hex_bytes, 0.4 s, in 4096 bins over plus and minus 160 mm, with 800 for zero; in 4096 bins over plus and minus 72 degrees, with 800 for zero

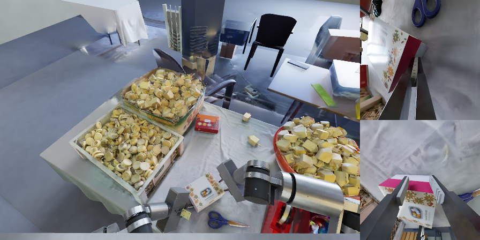R 185 754 286, -15 97 18, 45 23 -86, 33. L 39 773 207, 60 75 28, -37 56 -74, 0. Base. Camera 812, 0 75 67, 100 1 0

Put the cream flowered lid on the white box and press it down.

80F85F8938507AE80694A8028228327E47B282FFFF800800800
